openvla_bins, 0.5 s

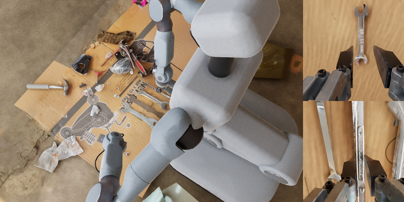R 55 -60 1522, -5 29 96, -54 80 -27, 12. L -182 283 1358, -2 31 95, 40 -87 30, 26. Camera 1450, 0 -28 -96

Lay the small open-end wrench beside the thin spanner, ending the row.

128 128 128 127 128 127 68 128 128 128 128 128 128 62
